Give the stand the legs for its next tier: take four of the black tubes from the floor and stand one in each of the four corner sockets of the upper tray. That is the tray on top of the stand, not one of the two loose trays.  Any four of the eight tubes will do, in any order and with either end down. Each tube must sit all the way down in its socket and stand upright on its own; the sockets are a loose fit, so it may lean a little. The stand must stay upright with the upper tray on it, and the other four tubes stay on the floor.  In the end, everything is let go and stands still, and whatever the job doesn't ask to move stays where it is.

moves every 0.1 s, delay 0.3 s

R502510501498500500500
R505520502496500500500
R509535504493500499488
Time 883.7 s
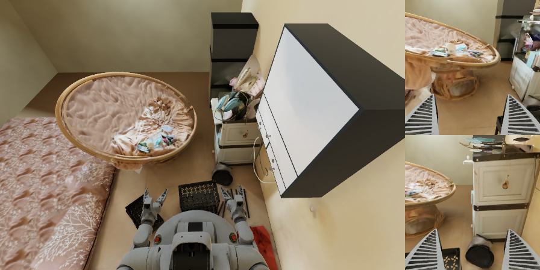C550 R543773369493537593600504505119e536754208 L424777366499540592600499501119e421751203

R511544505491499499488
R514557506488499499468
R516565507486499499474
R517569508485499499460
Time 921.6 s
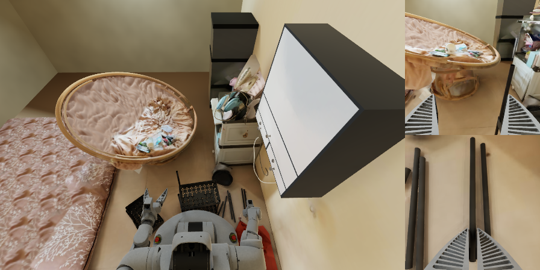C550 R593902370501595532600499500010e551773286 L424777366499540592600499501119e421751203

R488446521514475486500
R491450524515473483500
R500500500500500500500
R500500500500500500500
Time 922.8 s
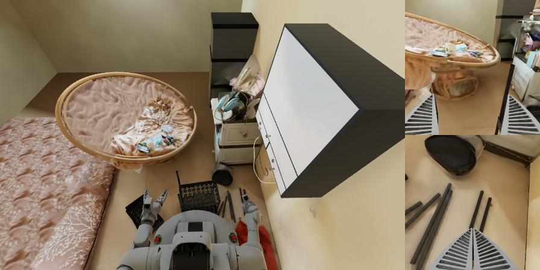C550 R588879379504587550593478531000e552776264 L424777366499540592600499501119e421751203

R506525486493513508522
R506533483491517511515
R506535483490518511510
R505533486491517510500
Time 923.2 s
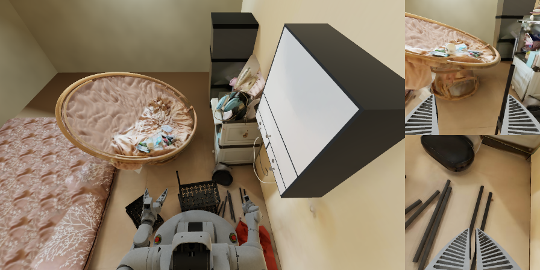C550 R590884375503589545596486523014e551776269 L424777366499540592600499501119e421751203

R502529494495511507500
R500527500498504503500
R499518505
R501511505
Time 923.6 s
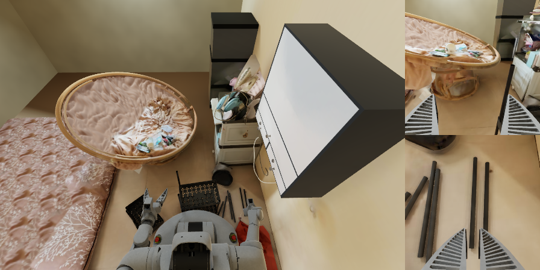C550 R592899368499594533600500502023e551775280 L424777366499540592600499501119e421751203

R502504505
R502500504
R502498505
R501498504
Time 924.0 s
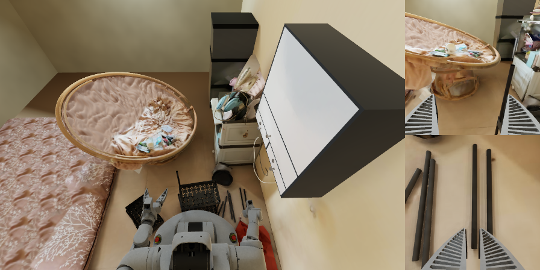C550 R592905368498595532600501502023e551773286 L424777366499540592600499501119e421751203

R501498504
R501498503
R501498503
R500499502
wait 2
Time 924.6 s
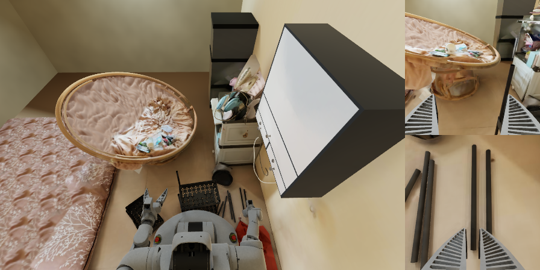C550 R592904369499594533600501502023e551773287 L424777366499540592600499501119e421751203

hold
R500504500
R500508500
R501512500500501500500
R502513501
R501510501
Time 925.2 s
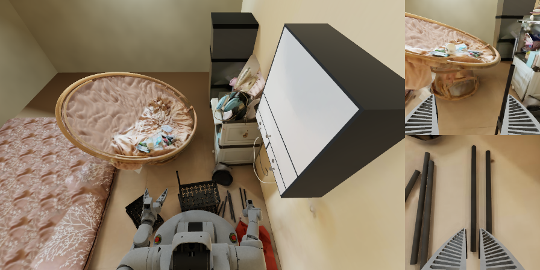C550 R592906369499594533600501502023e552772289 L424777366499540592600499501119e421751203

R501507501
R501505501
R501503500
R501500501500500500477
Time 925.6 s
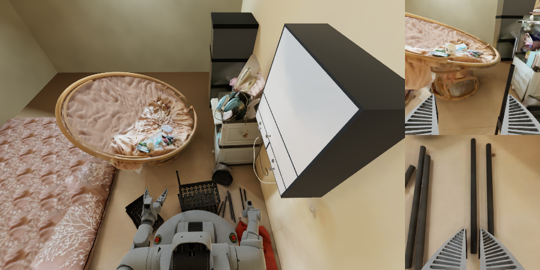C550 R592910369499594533600501501023e553771293 L424777366499540592600499501119e421751203

R501499500500500500477
R501500499500500500490
R501501498500500500490
R500501497500500500490
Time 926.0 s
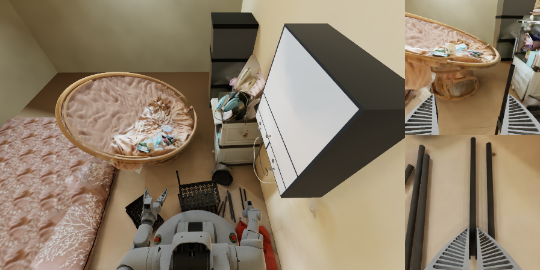C550 R592910370499594533600501501010e553770295 L424777366499540592600499501119e421751203

hold
hold
R499501498
hold
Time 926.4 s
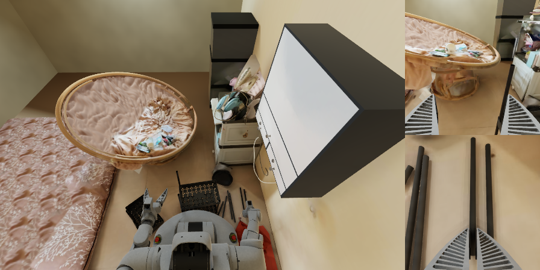C550 R593910369499594534600500501010e553770295 L424777366499540592600499501119e421751203

hold
hold
hold
R500493501
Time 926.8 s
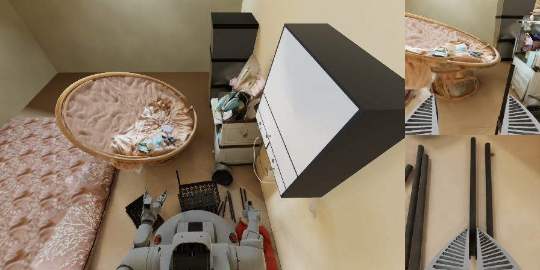C550 R593911369499594533600500501010e553771293 L424777366499540592600499501119e421751203

R500487501
R500475501501497499490
R499465502502495498491
R496454512508487495491
R493447520512480492491
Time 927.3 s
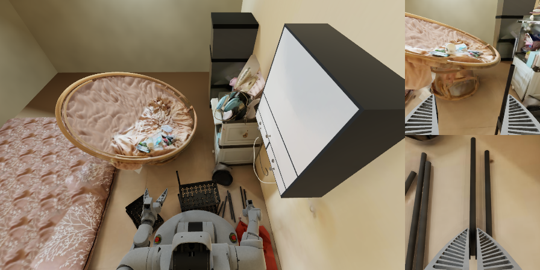C550 R593904371499594535600501502010e552773287 L424777366499540592600499501119e421751203

R492448526516475489491
R492451531519472487490
R489454531519471485490
R488454531519471484491
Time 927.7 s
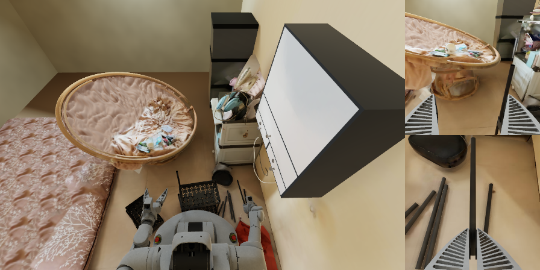C550 R590881382496585553595487528010e555775270 L424777366499540592600499501119e421751203

R486451530520472483491
R486449528520473483491
R482448525519474483491
R481447523519475482491
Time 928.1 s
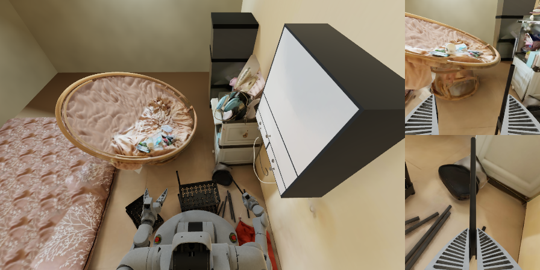C550 R585861395488568572573457553010e563774261 L424777366499540592600499501119e421751203

R478447519520476481491
R476447517520476480491e531487499
R473450514520477479491e530486500
R474451512521477477491
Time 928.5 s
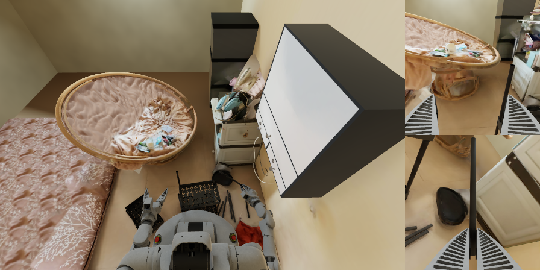C550 R577839404477550584539426555010e573771258 L424777366499540592600499501119e421751203

R470452509521478476491
R468452508522480475491
R466452507522481473491
R466455505521482472491
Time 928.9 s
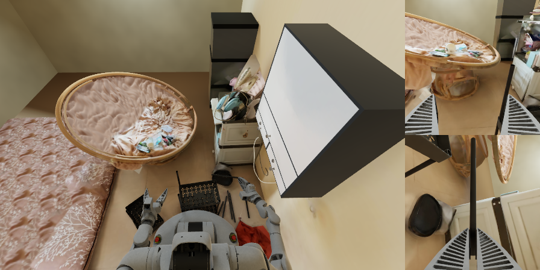C550 R569822409466535587502408539010e581767258 L424777366499540592600499501119e421751203

R471452506519484471491
R473451505518485470491
R476447506517486468491
R479445507517486468491
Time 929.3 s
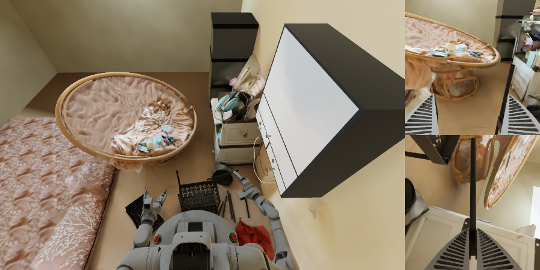C550 R557803411455525586460409505010e589761259 L424777366499540592600499501119e421751203

R482452506514487471491
R484460505511489474491
R488472505509491479491
R489480504507491483491e517477513
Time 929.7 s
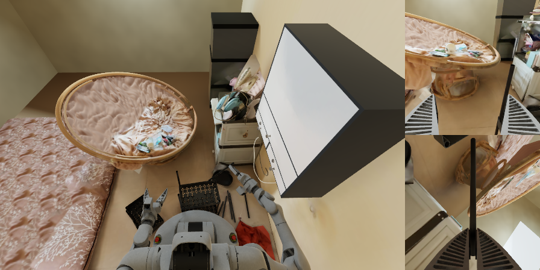C550 R549783414449526582428435476010e598753261 L424777366499540592600499501119e421751203

R493492503505494488491e512483510
R494500502504495491491
R496505501502497495491
R499504502
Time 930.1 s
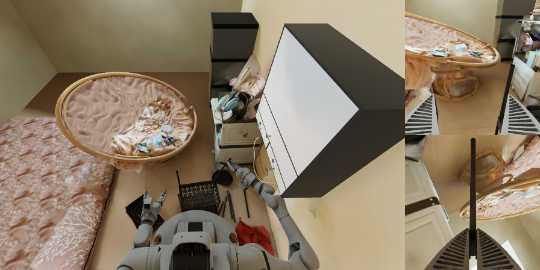C550 R545775415448530580418457462010e604746265 L424777366499540592600499501119e421751203

R500503502
hold
hold
hold
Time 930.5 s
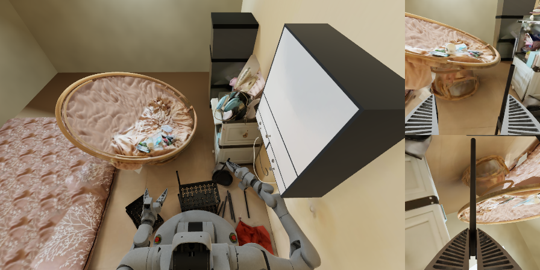C550 R544777415447531579417461460010e605744266 L424777366499540592600499501119e421751203

hold
hold
hold
hold
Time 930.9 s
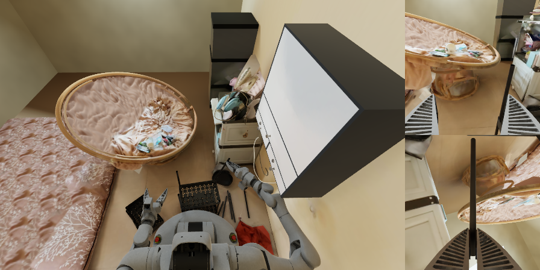C550 R544777415447531579417461459010e605745266 L424777366499540592600499501119e421751203

R499505498
R498509496
R498513496
R499515497
R501512499
R501508501
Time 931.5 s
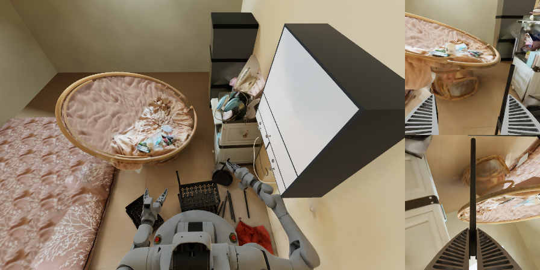C550 R544779415447530579417462459010e604745265 L424777366499540592600499501119e421751203

R500505501
R500503500
R499502500501500499491
R497502499
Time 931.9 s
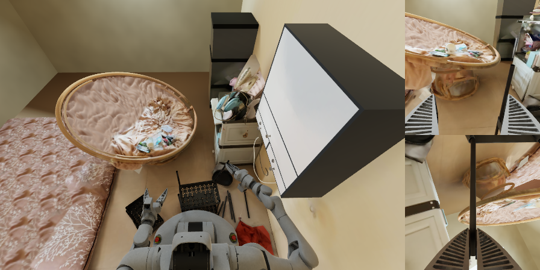C550 R544783415447531579417461459010e603747265 L424777366499540592600499501119e421751203

R495501498501500497491
R494500497502500496491
R493500495502500496491
R493501495501500496491
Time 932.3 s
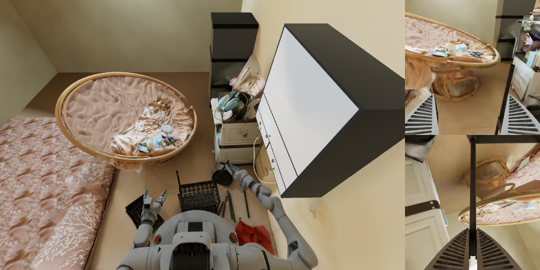C550 R543783415448531579416464459010e603747264 L424777366499540592600499501119e421751203

R491500494502500495491
R490499494503500494491
R493500496502500496491
R498501498
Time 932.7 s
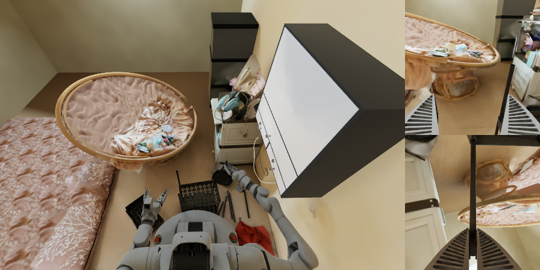C550 R540783413450531580414471457010e603747263 L424777366499540592600499501119e421751203

R500502499
R500502499
R500502498
R500502499
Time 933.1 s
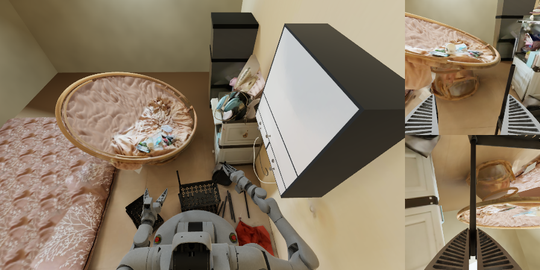C550 R539783412450531581414474457010e603747262 L424777366499540592600499501119e421751203

R500501499
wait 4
R491499496502500495491
R481498492504500490491
R476500489504500490491
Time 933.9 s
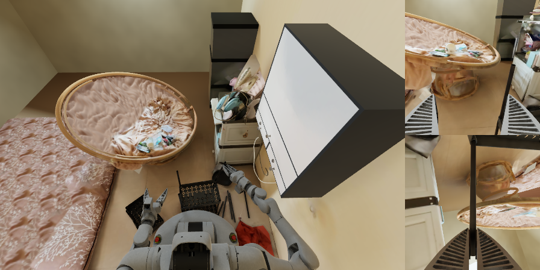C550 R538783412450531581414474457010e604746262 L424777366499540592600499501119e421751203

R477501489504500491491
R480502491504499492491
R482503492503499493491
R487502495503500495491
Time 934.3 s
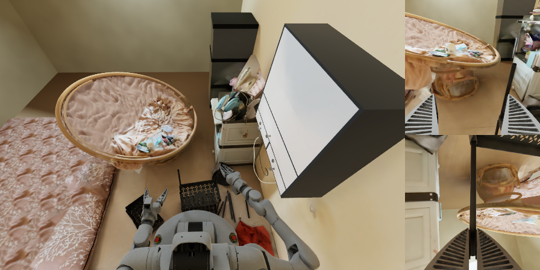C550 R531783408456533584410490457010e604746261 L424777366499540592600499501119e421751203

R490500496502500496491
R494499499501500498534
R497500500500499499534
R499500501500499500527
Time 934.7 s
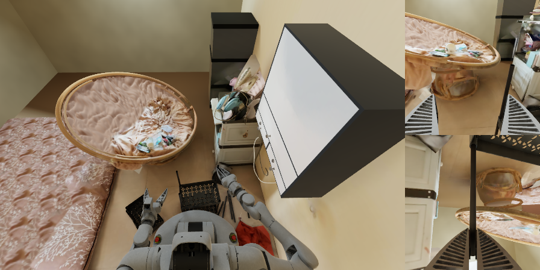C550 R526784406458533585410498456013e603747261 L424777366499540592600499501119e421751203

R500500501500500500505
hold
hold
hold
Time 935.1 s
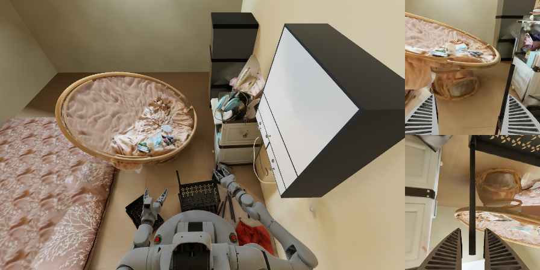C550 R526784406458533584410498456042e603747261 L424777366499540592600499501119e421751203

hold
R504500491
R508499482
R516506473496504505500
R521517467491507511500
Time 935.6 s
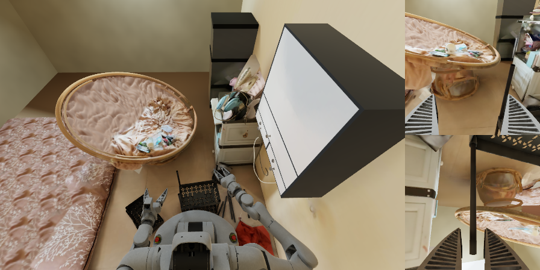C550 R527784406458533585410499456042e604746259 L424777366499540592600499501119e421751203

R528532472485513518500
R531542478481518524500
R535543488482522526500
R535543492483523526500
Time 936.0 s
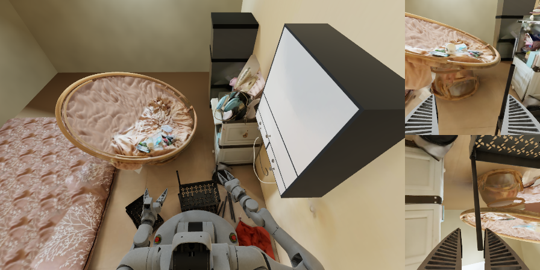C550 R534788396462537585408482466042e603744249 L424777366499540592600499501119e421751203

R533542493483524526500
R533540495484525526500
R532539495486526526496
R532539495487527526500
